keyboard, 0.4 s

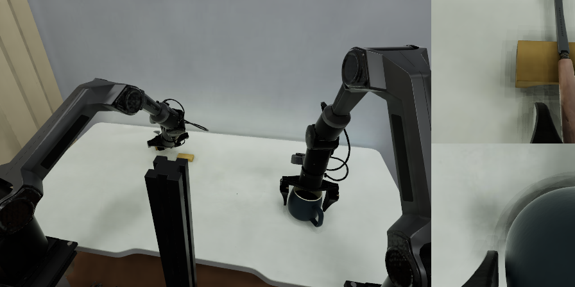R 252 583 536, 0 100 -4, 97 -1 -23, 100. L -185 591 827, -29 78 55, 90 3 43, 32. Camera 622, 0 57 82, 100 0 0

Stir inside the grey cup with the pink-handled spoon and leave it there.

R> a1 f1 L> r1 x16
